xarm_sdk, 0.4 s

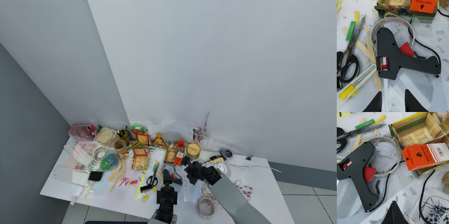R 488 -11 131, 40 51 -76, 80 -59 3, 0. L 402 92 100, 71 0 -70, -1 -100 -2, 24. Base. Camera 157 60 1002, 67 4 -74, 3 -100 -2
right.set_servo_cartesian([488.4, -10.8, 131.3, 178.1, -40.7, 54.9])
right.set_gripper_position(0)
left.set_servo_cartesian([402.4, 91.8, 100.4, -178.4, -45.2, -1.8])
left.set_gripper_position(224)
base.move(0.0, 0.0, 0.0)

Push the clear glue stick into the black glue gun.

right.set_servo_cartesian([487.0, 1.2, 119.1, 178.9, -40.2, 56.9])
left.set_servo_cartesian([400.5, 91.1, 82.7, -178.0, -44.7, -1.6])
left.set_gripper_position(222)
